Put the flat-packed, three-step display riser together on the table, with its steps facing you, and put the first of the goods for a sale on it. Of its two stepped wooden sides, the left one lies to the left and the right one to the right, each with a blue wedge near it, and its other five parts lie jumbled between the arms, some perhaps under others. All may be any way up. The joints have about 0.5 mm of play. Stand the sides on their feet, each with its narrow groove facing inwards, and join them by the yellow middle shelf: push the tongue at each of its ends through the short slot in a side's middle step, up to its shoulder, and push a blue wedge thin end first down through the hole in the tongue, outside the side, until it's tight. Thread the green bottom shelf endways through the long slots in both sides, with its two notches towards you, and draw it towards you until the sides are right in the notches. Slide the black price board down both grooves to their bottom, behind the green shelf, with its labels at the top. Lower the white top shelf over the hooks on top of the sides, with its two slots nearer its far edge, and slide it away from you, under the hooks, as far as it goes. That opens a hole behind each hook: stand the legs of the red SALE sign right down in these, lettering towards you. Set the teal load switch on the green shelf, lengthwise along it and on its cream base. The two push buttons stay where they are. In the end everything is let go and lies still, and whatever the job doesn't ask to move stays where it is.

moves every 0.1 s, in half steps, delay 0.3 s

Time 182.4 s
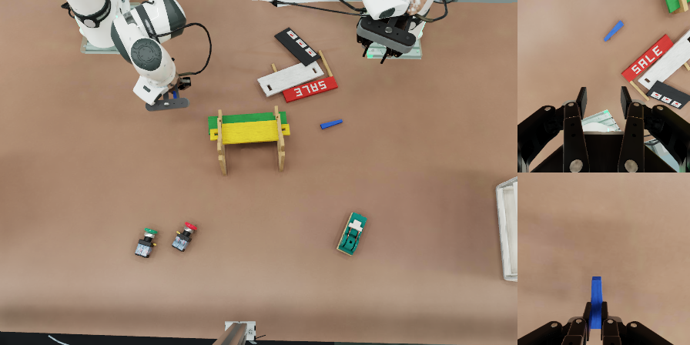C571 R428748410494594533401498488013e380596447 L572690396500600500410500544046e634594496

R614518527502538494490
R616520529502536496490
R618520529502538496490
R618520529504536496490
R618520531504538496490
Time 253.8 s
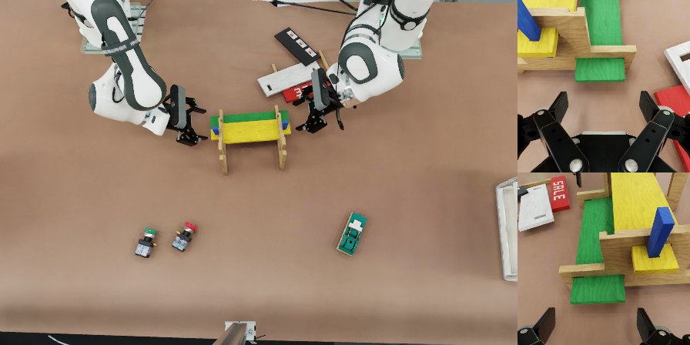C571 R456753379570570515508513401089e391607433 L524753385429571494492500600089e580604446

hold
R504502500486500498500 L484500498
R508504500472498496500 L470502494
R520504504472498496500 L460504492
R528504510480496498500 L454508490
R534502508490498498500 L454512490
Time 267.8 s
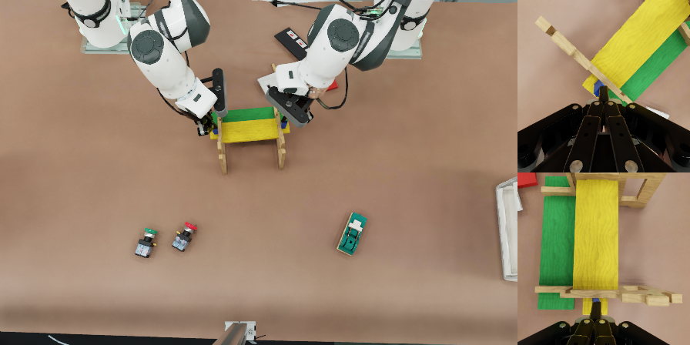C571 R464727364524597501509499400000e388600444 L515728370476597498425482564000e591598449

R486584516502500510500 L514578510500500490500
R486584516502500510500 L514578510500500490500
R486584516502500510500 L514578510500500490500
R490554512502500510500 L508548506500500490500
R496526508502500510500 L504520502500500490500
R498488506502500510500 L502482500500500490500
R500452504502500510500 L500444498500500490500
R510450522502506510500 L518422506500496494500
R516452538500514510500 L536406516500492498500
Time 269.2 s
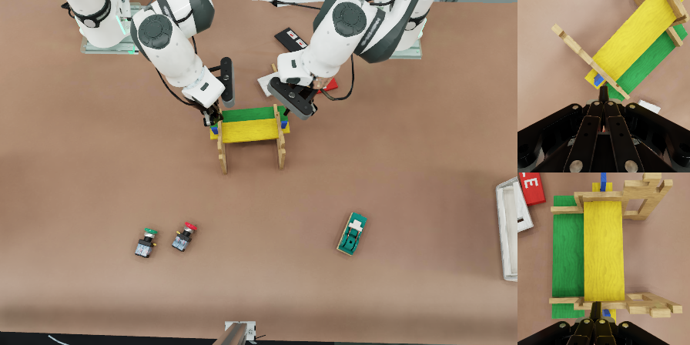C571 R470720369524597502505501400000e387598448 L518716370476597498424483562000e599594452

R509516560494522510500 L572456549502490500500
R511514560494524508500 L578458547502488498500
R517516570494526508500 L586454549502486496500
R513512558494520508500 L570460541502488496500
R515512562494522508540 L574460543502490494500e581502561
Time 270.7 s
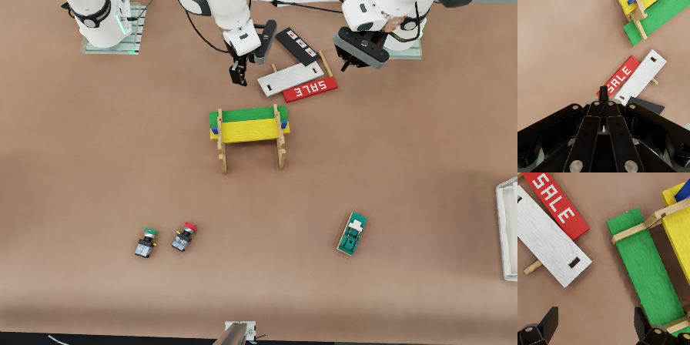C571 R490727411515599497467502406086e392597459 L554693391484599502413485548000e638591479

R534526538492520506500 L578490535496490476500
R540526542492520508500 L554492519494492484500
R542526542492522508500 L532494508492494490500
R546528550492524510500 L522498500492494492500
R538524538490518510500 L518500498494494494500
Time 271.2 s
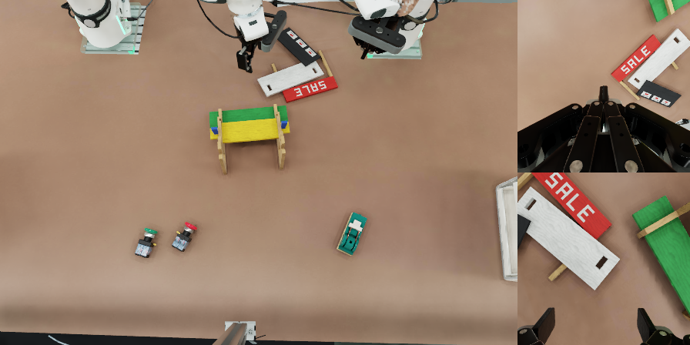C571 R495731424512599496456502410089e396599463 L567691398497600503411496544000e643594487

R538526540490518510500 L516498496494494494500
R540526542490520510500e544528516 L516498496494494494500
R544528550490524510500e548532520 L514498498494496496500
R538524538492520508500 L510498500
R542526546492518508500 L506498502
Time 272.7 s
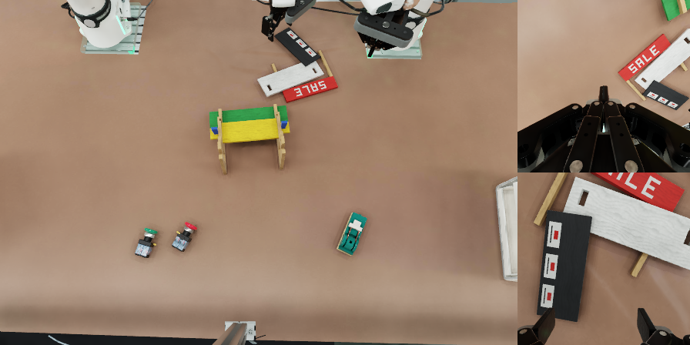C571 R515740460503600495430498428089e413610474 L571690399500600499409500542000e646596490

R528520528494514506500
R526518524496514504500
R522518520496512504500
R520516516496512504500
R518516516496510504500
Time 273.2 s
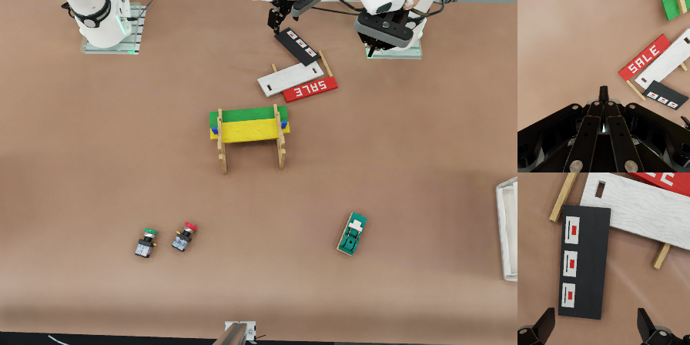C571 R520742468500600494426496433089e417614477 L571690399500600499409500542000e646596490

R516516516496510504500
R516516518496510504500
R514514514496510504500
R510512510496510504500
R508512504496508502500
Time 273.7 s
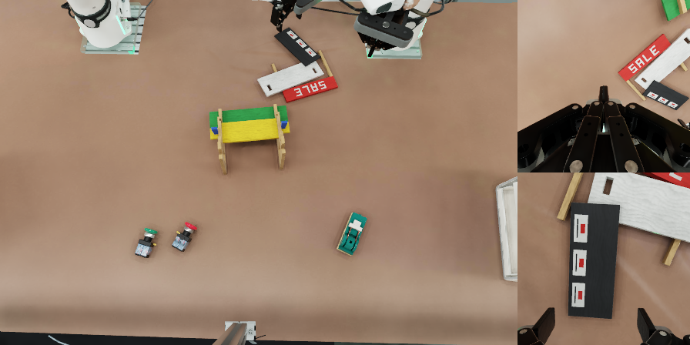C571 R522743471499600494424496435089e419616478 L571690399500600499409500542000e646596490

R506512502496508502500
R506512500496508502500
R506512500496508502500
R506510500496506502500
R504508498
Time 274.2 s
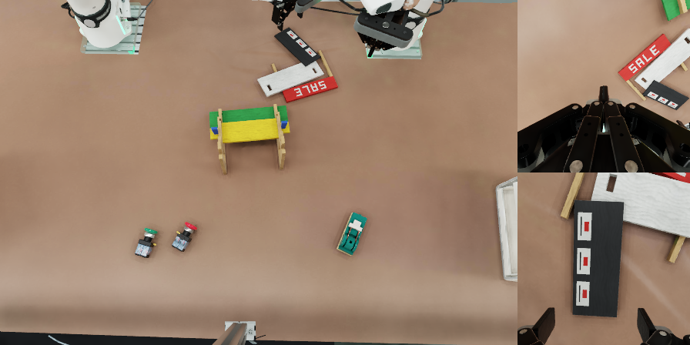C571 R523743473499600494423495436089e420618479 L571691399500600500409500542000e646595490

R504504496
R502500492
R500496492
R498494492
R498496496
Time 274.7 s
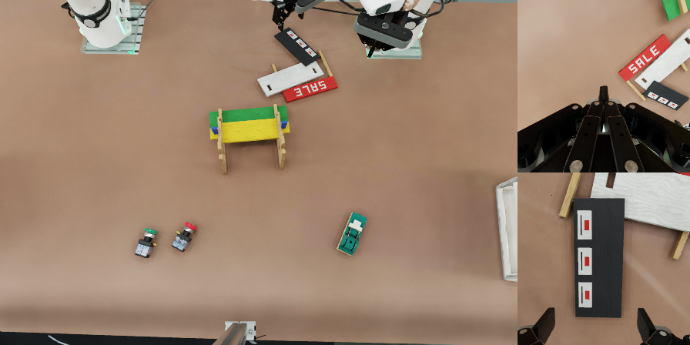C571 R524745474498600493421494439089e422619480 L570691399500600499409500542000e646595490

R496496498
R496498498
R496498498
R496498498
R496498498
R496498498
R496498498
R496498498
R496498498
R496498500
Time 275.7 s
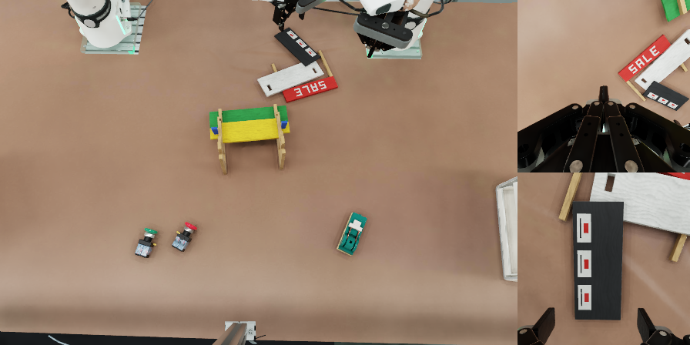C571 R524745473498600492421494439089e422620480 L570691399500600499409500542000e646595490

R496498500
R496498500
R496498500
R496524500
R496544498
R498560498
R506566498
R512564500502500498500
R514558500
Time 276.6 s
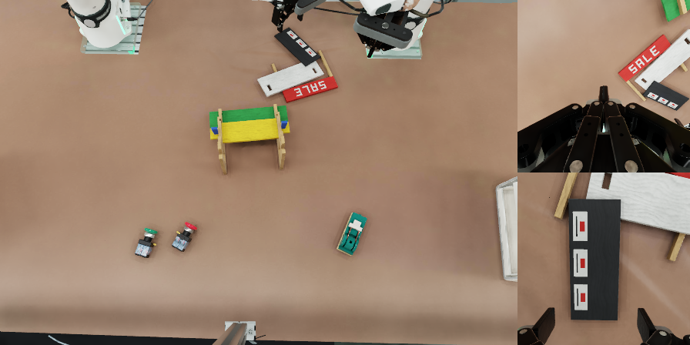C571 R523747472497600492421492439089e422620480 L570691399500600499409500542000e646595490

R516546502
R520538502
R520534502
R522534504
R522534504
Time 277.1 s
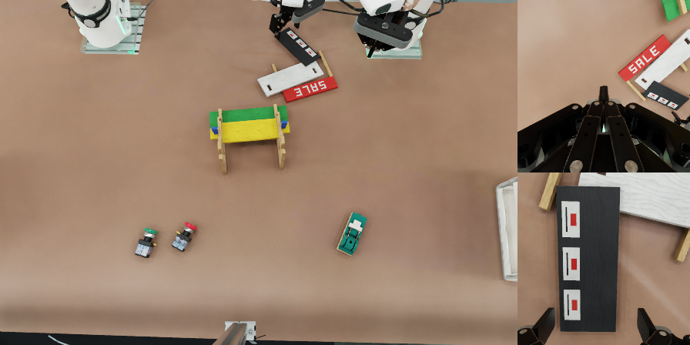C571 R521755472496600491422491439089e424623481 L570691399500600499409500542000e646595490

R522534504
R522532504
R522528504504502498500
R524524504
R524520504
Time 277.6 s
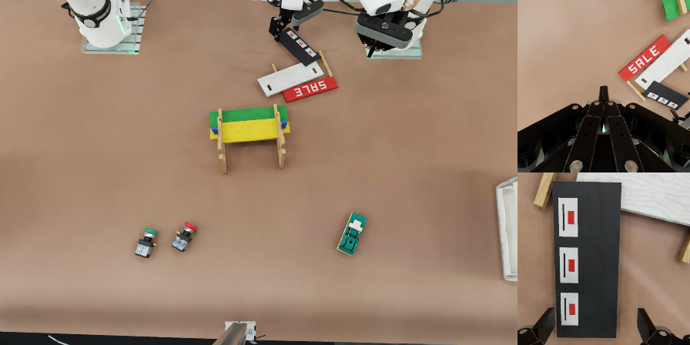C571 R521758471496599491422491438089e425624481 L570691399500600499409500542000e646595490

R526518504504502496500
R526518504504502496500
R526518504504502496500
R522518506
R518516506
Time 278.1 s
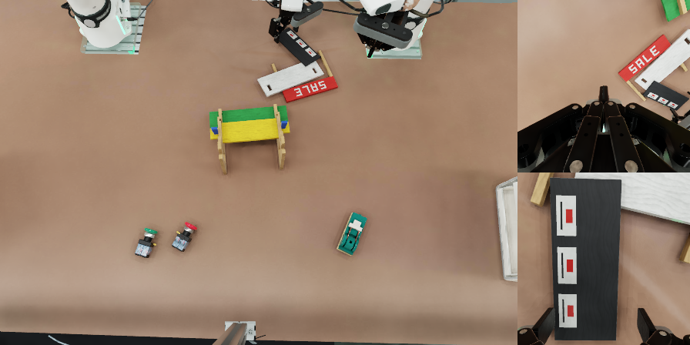C571 R521759471495599491422491438089e426625481 L570691399500600499409500542000e646595490

R510510508
R504502508
R500496506
R498494504
R496494502
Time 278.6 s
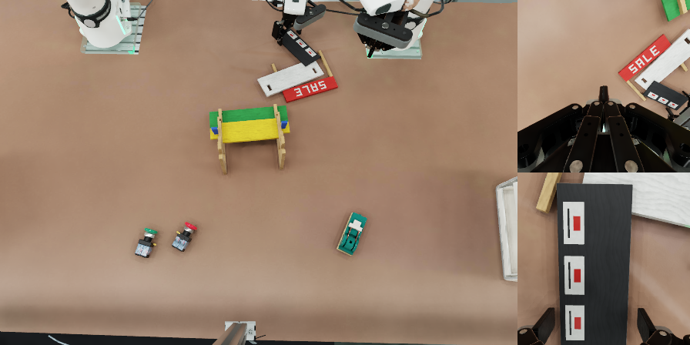C571 R524761471497600491422492439089e427628480 L570691399500600499409500542000e646595490

R494496502
R494496500
R494496500
R494496500
R494496500
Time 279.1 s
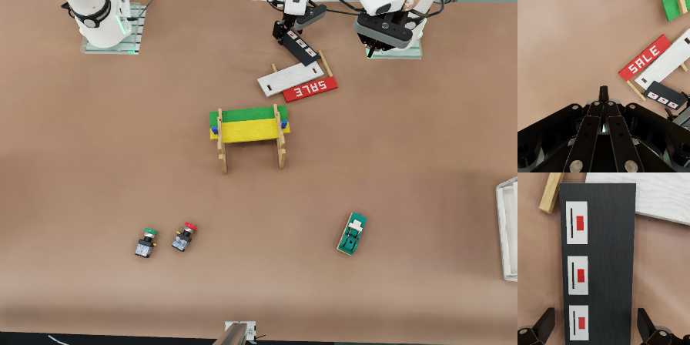C571 R525761472497600492421493439089e428628480 L570691399500600499409500542000e646595490

R494496500
R494496500
R494496500
R494496500
R494496500
R492498500
R492498500
R494500500
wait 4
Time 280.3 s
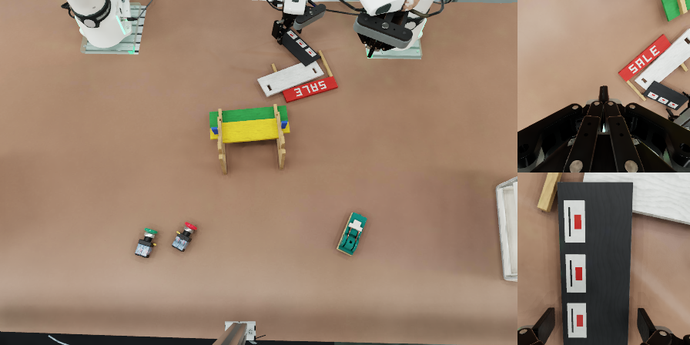C571 R524761472497600492421493439089e427628480 L570691399500600499409500542000e646595490

hold
R502500500500500500460
R502500500500500500460
R502500500500500500460
R502500500500500500460
R502502500500500500460
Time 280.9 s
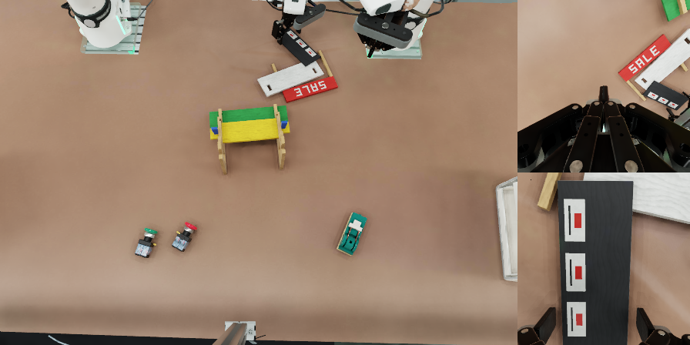C571 R524761472497600492421493439080e427627480 L570691399500600499409500542000e646595490

R502502500500500500460
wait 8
R500470498 L474490504504496508500
R500440496500502498490 L450482508508490516500
R498418496 L432476511508488522500
R490402482502506488490 L418472511510484526540
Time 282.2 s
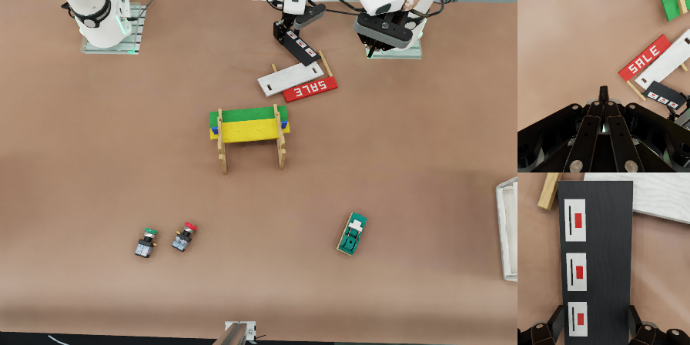C571 R524761472497600493421493439071e427627480 L570691399500600500409500542000e646595490

R480398470502510480490 L408472511510482530540
R470416466502512478490 L418478507510482526540
R460422460504514472490 L414478505510480528531
R456424458506516468490 L410476505510480528519
R458434462504514470490 L418480503508480526506
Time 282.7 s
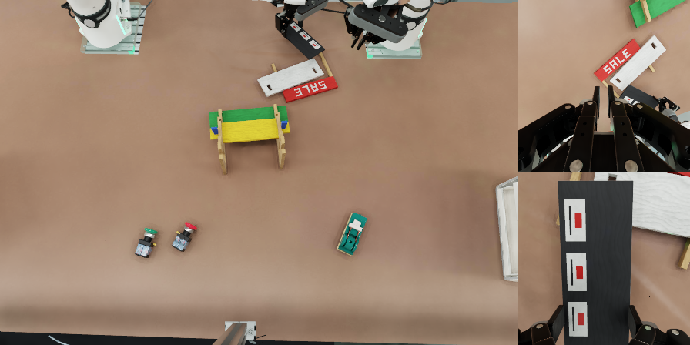C571 R526748470503600494420498440071e422620479 L558685402485599505408484535019e646595489

R454430460506516468490 L416478505508480526500
R454424458506518466490 L412476505508478528500
R460430464506516468490 L422480505506480526500
R456424458508516468490 L420480505506480526500
R454420456510518468490 L418480507506480528500
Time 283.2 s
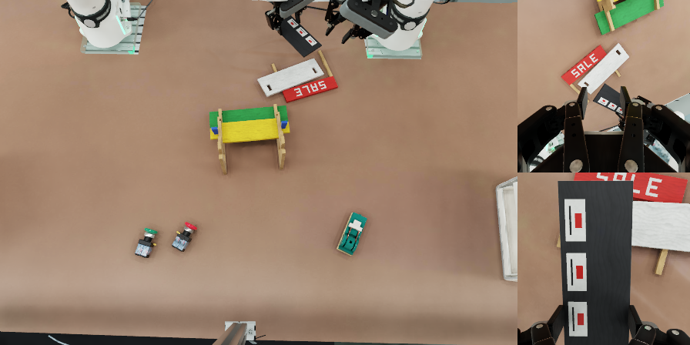C571 R522736463521598495417515447071e410608476 L544680404467594508409466525044e647595486

R458422456510516470490 L424484507506480528500
R454418454512514470490 L424486509506480528500
R456416454512514468490 L422486511506480528500
R458418458510514470490 L426486511506480526500
R456416454510514472490 L426486511506480526500
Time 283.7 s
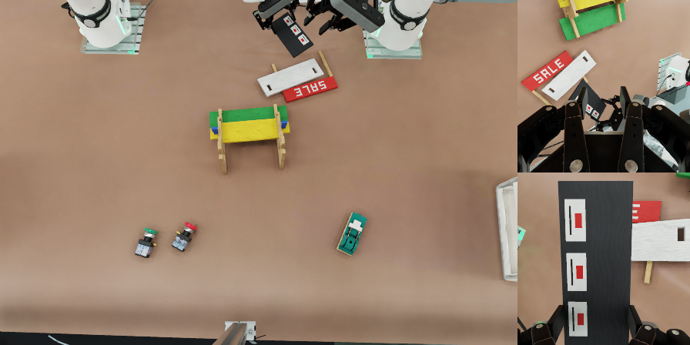C571 R517725454539592496416534457071e398599472 L529673406450586507415449516044e647595483

R456414452510514474490 L426484509506480528500
R458414450510514474490 L426486509504480528500
R457412446510514476490 L450496504502486518500e492494480
R457414442510516476490 L474506500502492508500e492496488
R457414442512516478490 L494510494
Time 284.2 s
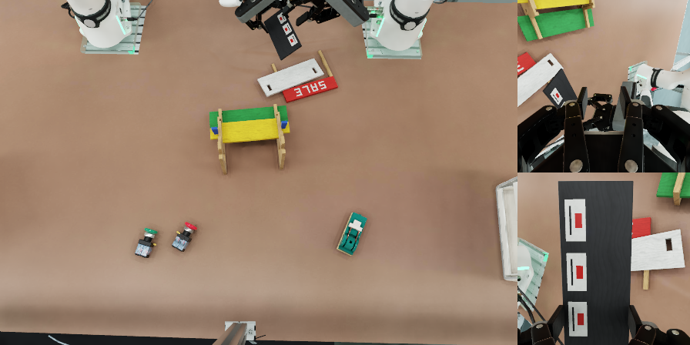C571 R511712445554584499419551470071e387594469 L514668408434575504425434506044e648594480

R455416442514516482490 L500508492
R453418440514516484490 L500506492
R453424440514516486490 L500506492
R460440456512510490490 L500508492
R464450464510508492490 L500508496
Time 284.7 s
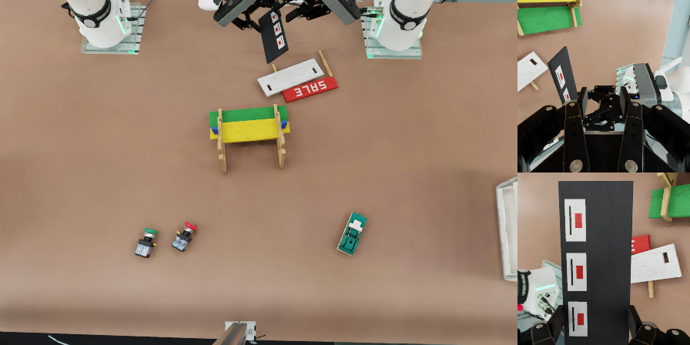C571 R505699434564576499424563483071e376590468 L509667409430571503429430502044e647594477

R468456468510508494490 L502508498
R470462470508508496490 L502506500
R474464472508508496490
R476468476508508498490
R478470480508508498490
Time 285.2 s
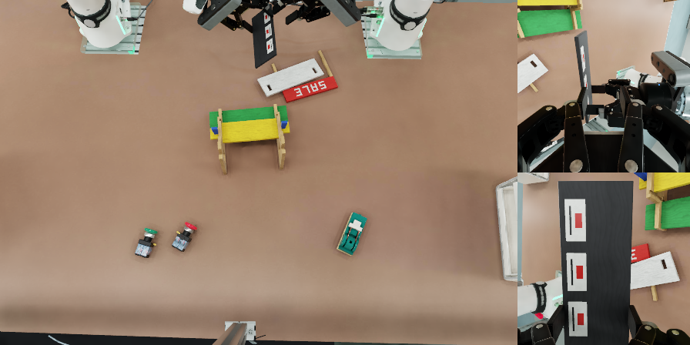C571 R500691426568573499427568492071e367589468 L509668408430571502429430501044e646593477

R478472482506508500490
R478474482504506500490
R478474484504506500490
R478476484504504500490
R480480486
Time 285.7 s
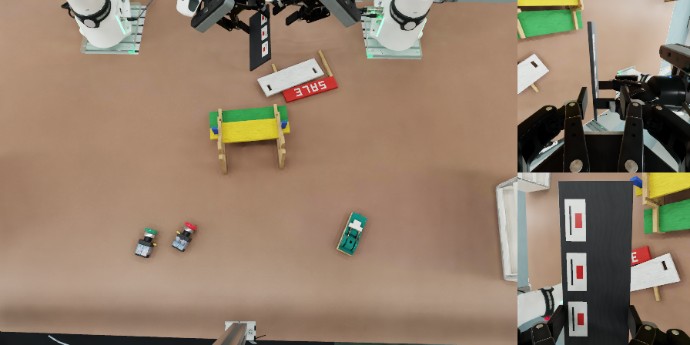C571 R498687422570571500429570498071e364589468 L509668408430571502429430501044e646593477

R482484490
R484486492
R484488496
R486488496
R486488496
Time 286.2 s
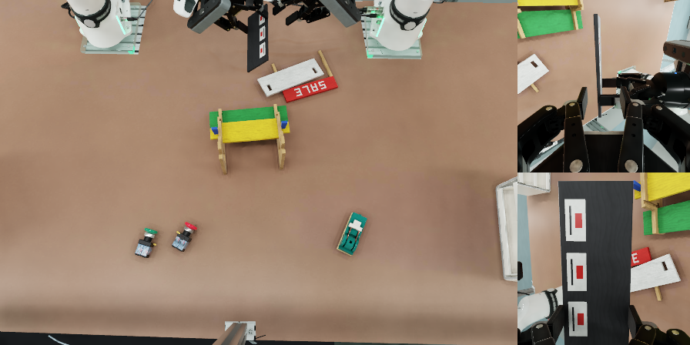C571 R497686420571571500429571501071e362588468 L509668408430571502429430501044e646593477

R486488496
R490490498
R494494500
hold
hold
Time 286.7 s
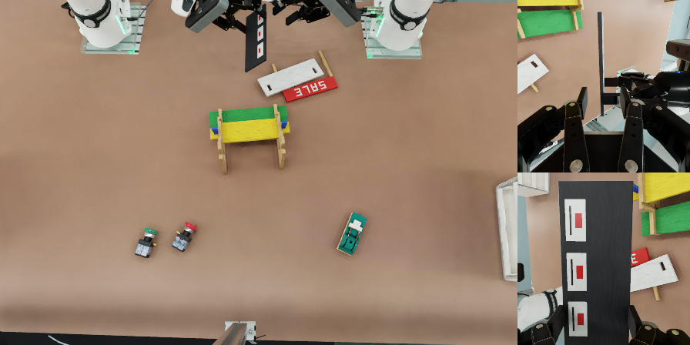C571 R496685420570571500429570501071e361588469 L509668408430571502429430501044e646593477

R504504500
R504504500
R504502500
R504502500
R504502500
R504502500
R504502498
R504502498
R504502498
R504502498
R504502496
R504502496
R504502496
R504502496
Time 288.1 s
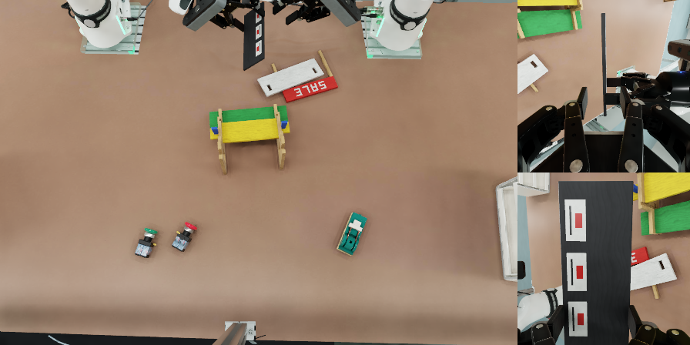C571 R495684420570571500429570501071e359588469 L509668408430571502429430501044e646594477

R504502496
R504500496
R504498496
R504498496
R504498498
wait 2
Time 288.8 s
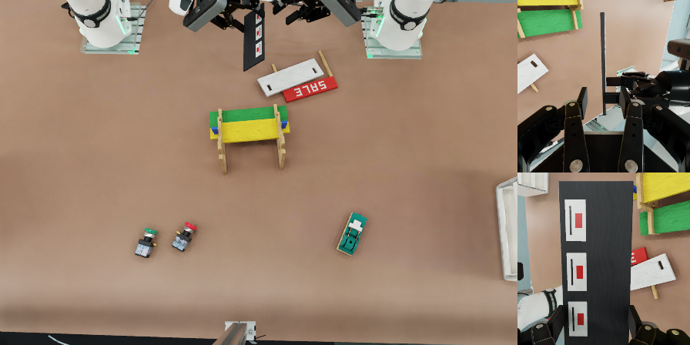C571 R495684420570572500428570501071e359588469 L509668408430571502429430501044e647594477

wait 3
L482516500500498502500
L470530500
L462540498
L460548492
L460548484498498496500
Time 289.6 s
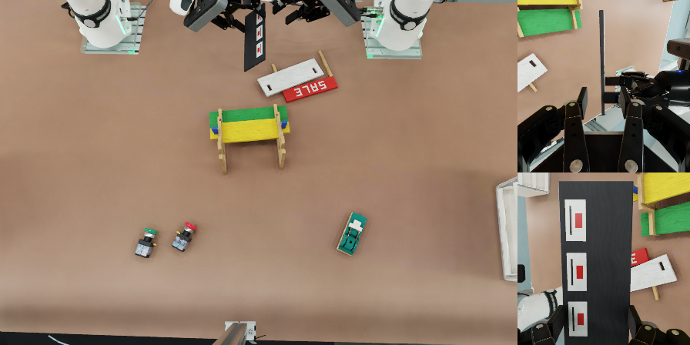C571 R495684420570572500428570501071e360588469 L509668409429570502430429501044e646593477

L462544480
L466536480
L468528480498498498500
L468524478
L468522478
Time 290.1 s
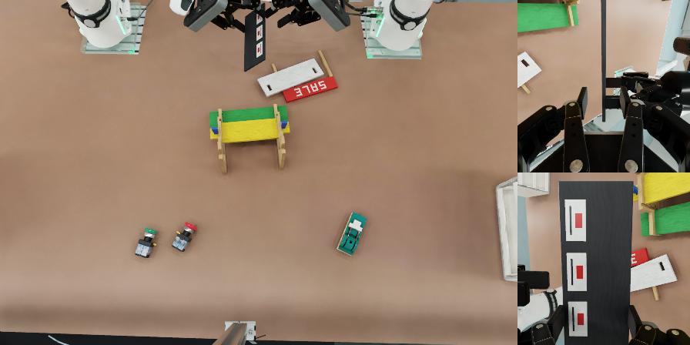C571 R495684420570572500429570501071e360588469 L504674411428569501431428500044e643592472

L472520478
L472518478
L474516478
L476514478
L478512480
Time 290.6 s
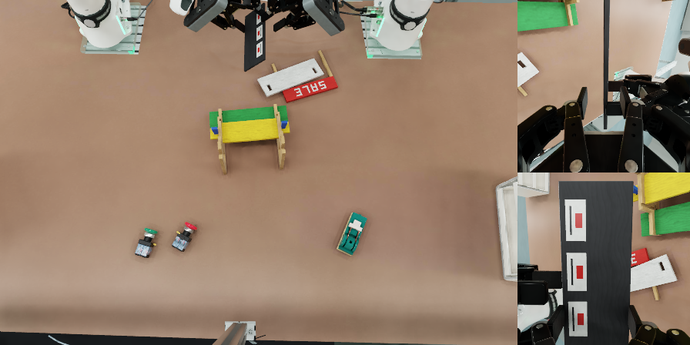C571 R495684420570572500429570501071e360588469 L502677411427569501431427499044e640592470

L480510480
L482510480
L482510480
L482510480
L484510482
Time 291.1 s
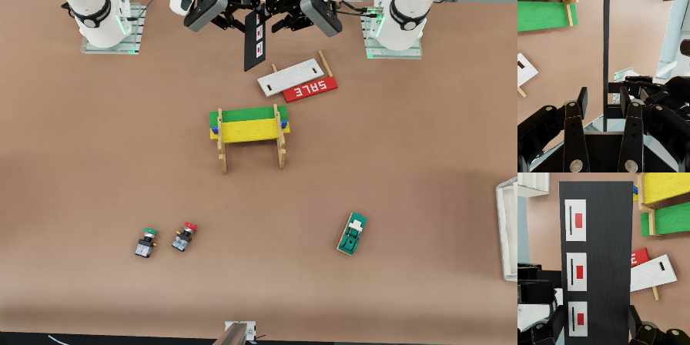C571 R495684420570572500429570501071e360588469 L501677411427569501431427499044e638591469

L486510486
L492506492
hold
hold
L506494504
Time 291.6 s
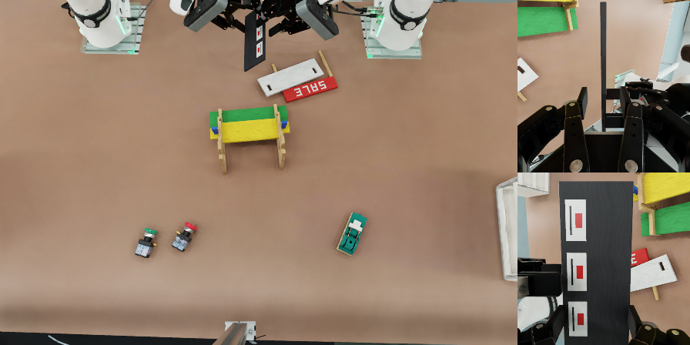C571 R495684420570572500429570501071e360588469 L499679408428570500430428500044e635590468

L506494504
L506494506
L506494506
L506494506
L506494506
L506496506
L506496506
L506500506
L506502504
L504502504
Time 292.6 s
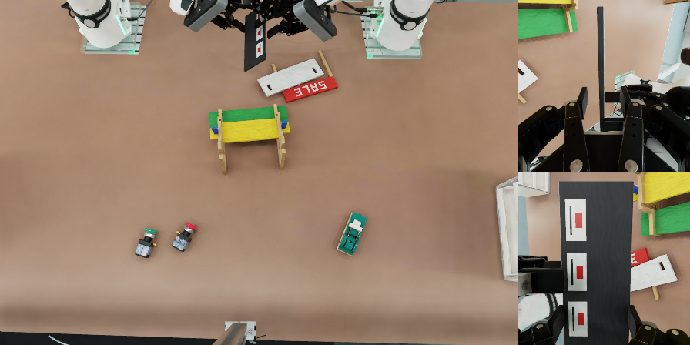C571 R496684420570572500429570501071e360588469 L498679408429570500430429500044e634590468

hold
hold
hold
L498502498500500500460
L498502498500500500460
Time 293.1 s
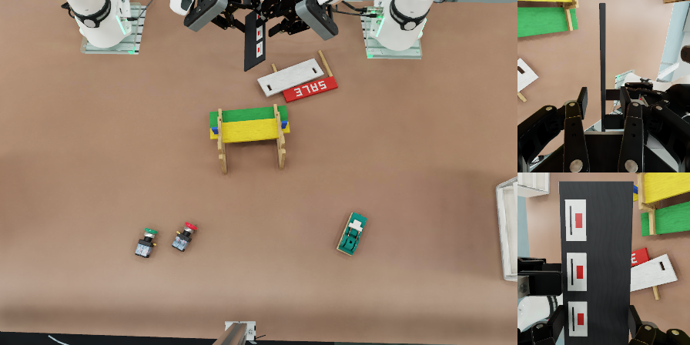C571 R496684420570571500429570501071e360588469 L499679408428570500430428500044e635590468

L498502498500500500460
L498502498500500500472
L498502498500500500487
L498500498500500500494
L498500498500500500494
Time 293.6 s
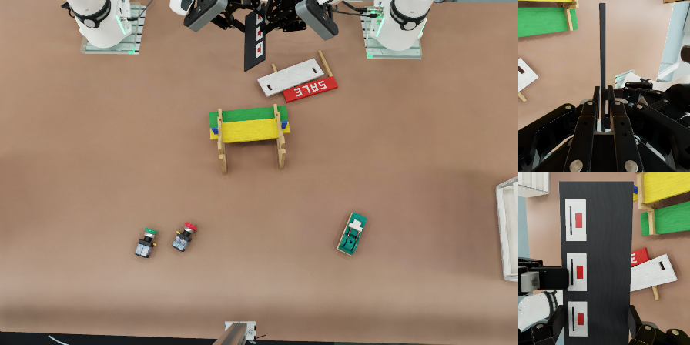C571 R495684420570571500429570501071e360588469 L499679408428570500430428500009e635590468

L498500498500500500494
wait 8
R498500500500500500518
R498500500500500500518
R498500500500500500518
R498500500500500500511
hold
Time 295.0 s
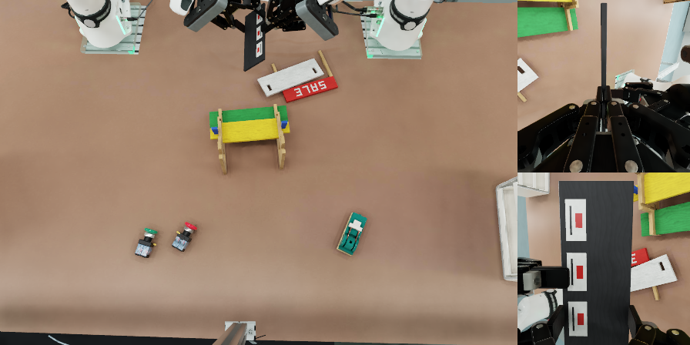C571 R495684420570571499429570501071e360588469 L499679408428570500430428500006e635590468

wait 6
R480476502500500502500 L504510484494510496494
R460454504500500504500 L510518468486522494494
R452446504 L512520462484524494494
R464450522500494518500 L516528450478530492494
R480464538500488530500 L515532444474536490494
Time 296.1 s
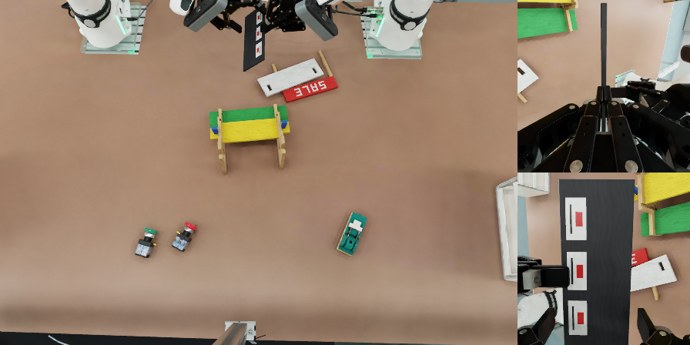C571 R495684419570572499428570500089e359588470 L499679408428570501430428503006e634590467

R502480546498484542500 L517538440470540488494
R520492542496484548500 L519540434468542486494
R526514522488484550500 L517542434468544486494
R528536500480486548500 L517542434468546484494
R524564476472488544500 L513544438468546484494
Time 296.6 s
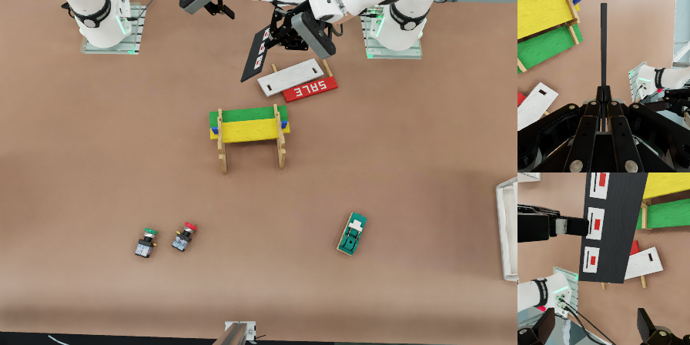C571 R492676426560580504421560494089e353588474 L502683398431572505432432527006e629590464

R520582464468490542500 L509544442468546482494
R510592450464492534500 L506542448472544482494
R499594442462494528500 L504540454474540480494
R497578444466498518500 L504534462480532482494
R493576442464498512500 L506532464480532482494
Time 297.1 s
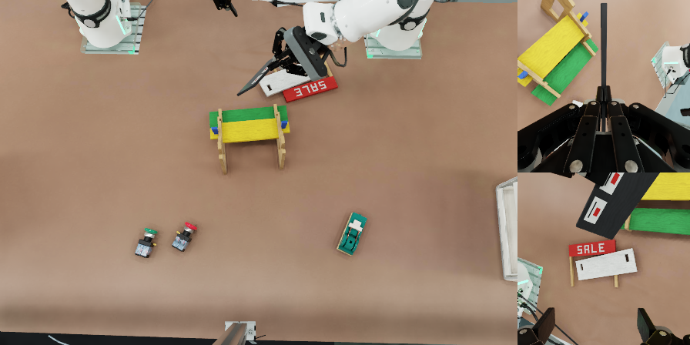C571 R494683428538592497410537476089e362588473 L504690387437577508440445558006e620590460

R485580442462498510500 L510532464480532482494
R482576448466500508500 L512528466482530484494
R480580448466500506500 L510528468482530482494
R477580444466500502500 L506528472484530480494
R477582442466500500500 L504528474484530478494
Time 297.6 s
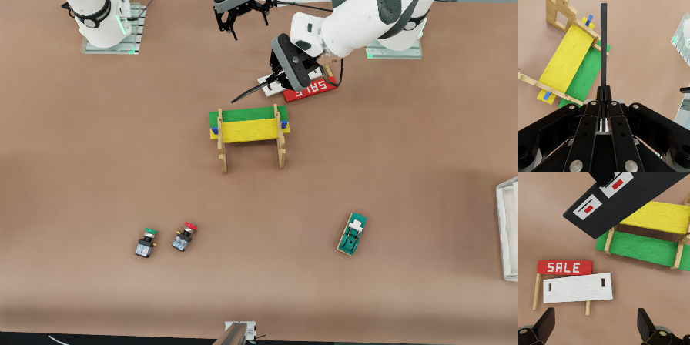C571 R492697420529593478408520465089e370589469 L503695380445583510451459577006e609591457

R477586442466500500500 L500528476484530478494
R477588444466500498500 L498530476484528476494
R479586444468500498500 L498530478484528476494
R479586442468500496500 L494528482484528474494
R481584438468498496500 L490528484484528472494
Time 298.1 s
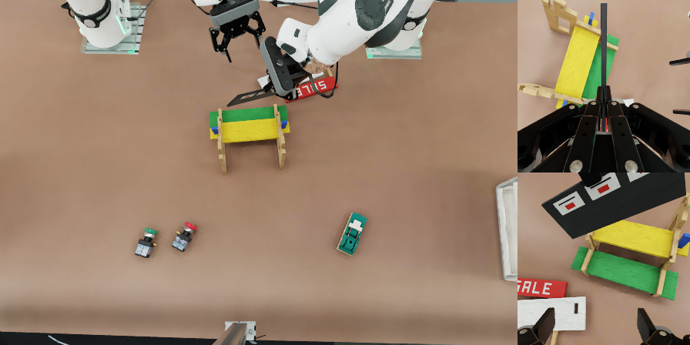C571 R487711410527586457409509460089e376591464 L502699376454588510464471589006e601593455

R483580434466500496500 L488526486484526472494
R496556448476500496500 L476526496484526466494
R510530466484500496500 L464526504482526460494
R520510478490500494500 L472520502486518466494
R522496480492500494500 L470520502486512468494
